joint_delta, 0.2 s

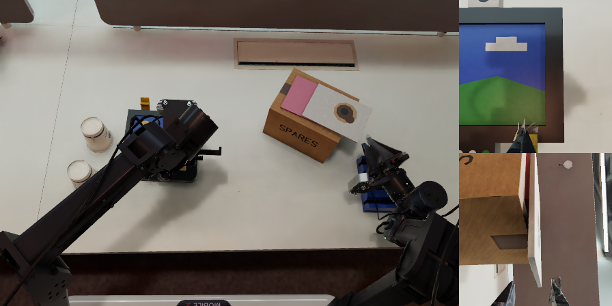R joints -35 104 36 68 -62 -87, 397 -404 143, 90 44 -1, 4 -5 100, 27. L joints -45 108 116 -75 -22 -39, 358 46 203, 47 -1 -88, -4 -100 -1, 0. Camera 8 -11 957, 41 -6 -91, -2 -100 6

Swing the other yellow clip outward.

R498523512524473480501
